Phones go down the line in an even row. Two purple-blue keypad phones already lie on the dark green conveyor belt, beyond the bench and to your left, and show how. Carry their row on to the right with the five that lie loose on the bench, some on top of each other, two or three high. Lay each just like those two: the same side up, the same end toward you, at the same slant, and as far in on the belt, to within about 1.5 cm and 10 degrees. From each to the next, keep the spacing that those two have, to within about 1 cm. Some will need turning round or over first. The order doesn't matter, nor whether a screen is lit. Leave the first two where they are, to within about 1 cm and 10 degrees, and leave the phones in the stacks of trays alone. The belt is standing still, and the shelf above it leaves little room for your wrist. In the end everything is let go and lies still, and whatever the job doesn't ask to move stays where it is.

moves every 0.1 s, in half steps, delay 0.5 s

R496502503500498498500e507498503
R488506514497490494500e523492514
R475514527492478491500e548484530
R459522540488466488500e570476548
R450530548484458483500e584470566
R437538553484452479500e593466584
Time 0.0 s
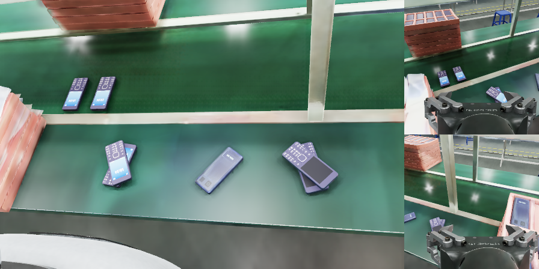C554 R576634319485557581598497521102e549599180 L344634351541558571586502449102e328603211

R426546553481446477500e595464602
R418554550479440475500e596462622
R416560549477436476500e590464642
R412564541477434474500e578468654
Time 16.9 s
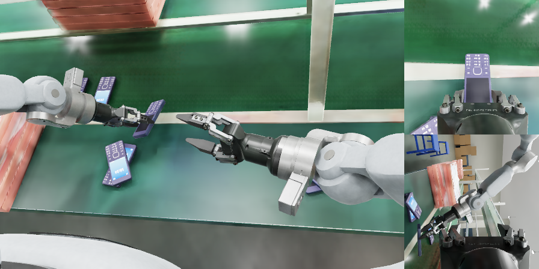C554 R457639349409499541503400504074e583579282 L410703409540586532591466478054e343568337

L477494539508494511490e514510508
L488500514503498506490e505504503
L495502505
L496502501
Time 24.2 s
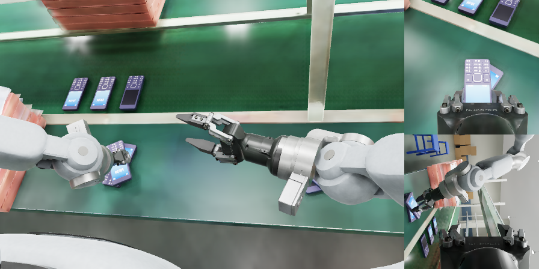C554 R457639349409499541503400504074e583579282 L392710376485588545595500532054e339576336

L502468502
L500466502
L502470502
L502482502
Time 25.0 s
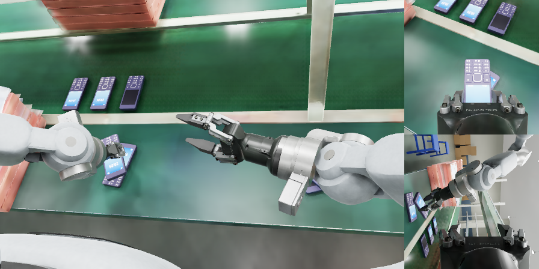C554 R457639349409499541503400504074e583579282 L393699376485588545595500532054e335573332

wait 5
L502502510500502500490e500500500
L506506533500506500490e508502509
L513514567504512501490e522504518
L518520596505516503490e534506530
L524524618505520503490e544510537
L530524635507522503490e552512539
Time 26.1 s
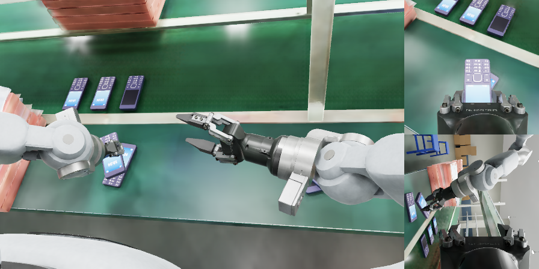C554 R457639349409499541503400504074e583579282 L393698376485588545595500531054e335572332

L532524638505524503490e559516542
L540520635503524504490e563520541
L543514632500522502490e564522539
L547512617500520500490e564524535
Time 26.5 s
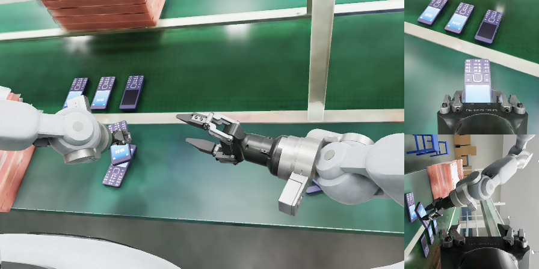C554 R457639349409499541503400504074e583579282 L398702393490587548598500519054e341573336

L542508604500516500490e560524529
L538506584498514498490e555524524
L535504567496512499490e546520518
L524502550498506498490e535518514
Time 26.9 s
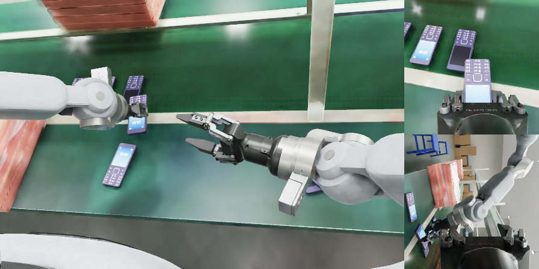C554 R457639349409499541503400504074e583579282 L408706418499587549600502500054e352577344

L516502530500504498490e522512508
L504502511e509506502
L498504502
L500506498
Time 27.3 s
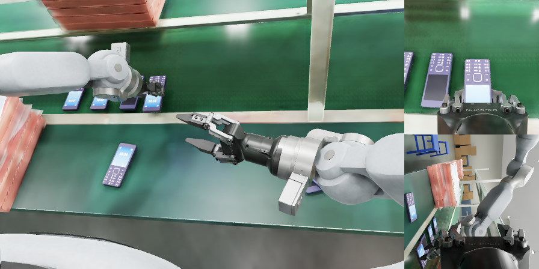C554 R457639349409499541503400504074e583579282 L417707434505588547599501488054e362580349

L500506498
L502504498
L502504498
hold
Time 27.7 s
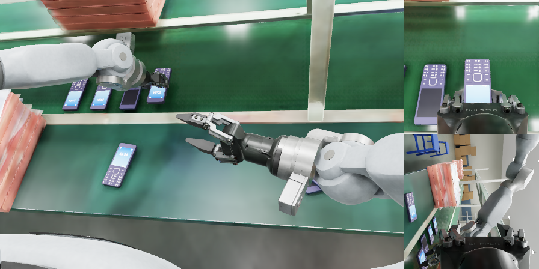C554 R457639349409499541503400504074e583579282 L419707438507588547599500486054e366582350

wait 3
L500510500
L500520502
L500524500
L498520502e522500506
L498514502e524494508
L497508505
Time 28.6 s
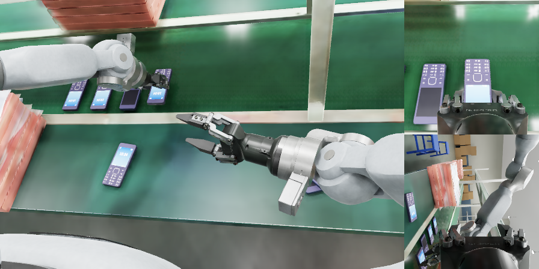C554 R457639349409499541503400504074e583579282 L419708438507588547599500486054e367583350

L498504509
L499504504500498500522
L500504500500498500522
L500488500500500500518
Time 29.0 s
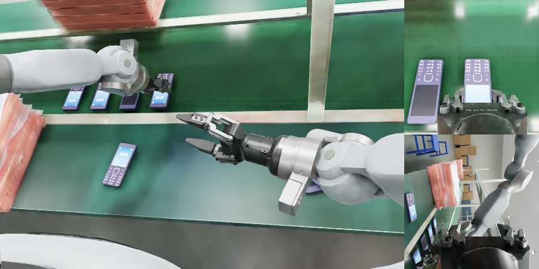C554 R457639349409499541503400504074e583579282 L420713437507588546599500486054e369584351

L500476500500500500506e504474501
L498466500e502468500
L500466502
L500478498
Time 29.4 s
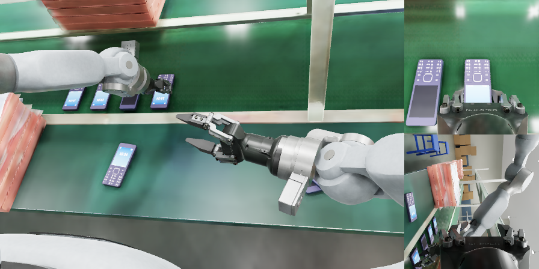C554 R457639349409499541503400504074e583579282 L419713438507588547599500486069e371583352

L498490498
L498496498
hold
hold
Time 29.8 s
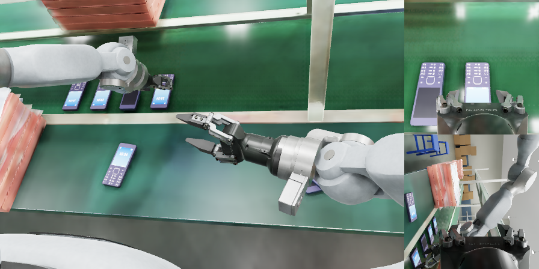C554 R457639349409499541503400504074e583579282 L420708438507588547599500486074e371580351

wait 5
L498498502502504502500e500496500
L494488509511514502500e498482498
L492474512519530505500e493464495
L487468498522546506500e486448490
L490470469520558506500e483438485
L487478429515566505500e482430481
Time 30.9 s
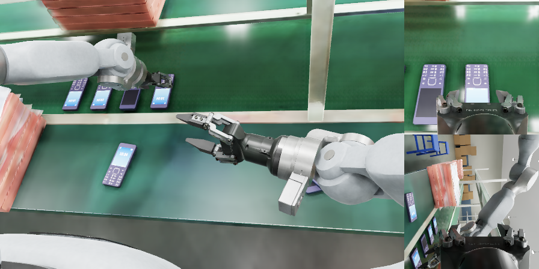C554 R457639349409499541503400504074e583579282 L419707438507588547599500486074e370577351

L484490385505572503500e481430477
L473500344493572503500e481432473
L465502324486566501500e481438473
L463500324482556499500e483448475
